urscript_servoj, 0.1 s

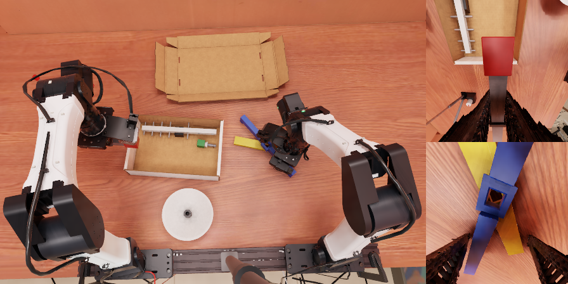R joints 13 105 58 -46 -1 -44, 288 -187 17, -1 0 -100, 84 -54 -1, 90. L joints 10 99 84 -76 1 105, 307 300 153, -2 -1 -100, -99 11 2, 20. Camera 38 30 885, 33 0 -95, -3 -100 -1
servoj([0.2196, 1.8268, 1.0162, -0.8029, -0.0105, -0.7625]) # right
rq_move(3) # right
servoj([0.1675, 1.7318, 1.4594, -1.3192, 0.0111, 1.8394]) # left
rq_move(199) # left

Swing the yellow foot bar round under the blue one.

servoj([0.2180, 1.8233, 0.9960, -0.7860, -0.0118, -0.7658]) # right
rq_move(0) # right
rq_move(235) # left
